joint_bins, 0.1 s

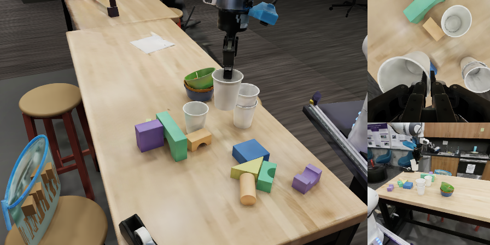R joints 7 -8 -8 -118 7 115 18, 535 22 244, 5 14 -99, -36 -92 -15, 7. Camera 789 771 653, -14 -80 -59, -98 18 0

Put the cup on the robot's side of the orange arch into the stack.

126 124 126 123 128 128 124 0
